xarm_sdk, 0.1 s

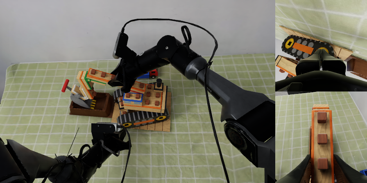R 393 106 197, 8 77 -64, 99 -11 -1, 31. L 268 88 45, 70 -44 -57, 23 89 -40, 0. Camera 13 -3 711, 54 5 -84, 1 -100 -5
right.set_servo_cartesian([393.0, 106.0, 196.8, -179.0, -50.4, 82.7])
right.set_gripper_position(267)
left.set_servo_cartesian([268.2, 88.0, 45.3, -144.6, 45.8, -167.5])
left.set_gripper_position(0)

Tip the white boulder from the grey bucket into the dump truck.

right.set_servo_cartesian([393.0, 106.1, 196.8, -179.0, -50.4, 82.8])
right.set_gripper_position(231)
left.set_servo_cartesian([268.4, 85.6, 41.9, -144.7, 45.3, -167.8])
